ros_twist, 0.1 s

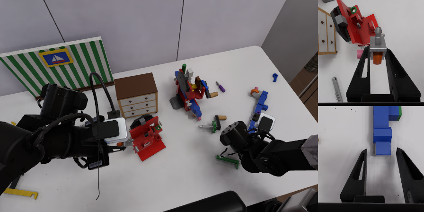R 250 -345 21, 55 -53 -65, -70 -72 0, 37. L 259 65 193, 12 -62 -78, -98 6 -20, 18. Camera 58 25 663, 51 -13 -85, -26 -97 0

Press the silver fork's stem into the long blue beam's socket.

right_twist: {linear: {x: 0.014, y: -0.011, z: -0.013}, angular: {x: 0.00, y: 0.00, z: 0.00}}
right_gripper: {position: 0.036}
left_twist: {linear: {x: 0.000, y: 0.000, z: 0.000}, angular: {x: 0.00, y: 0.00, z: 0.00}}
left_gripper: {position: 0.000}
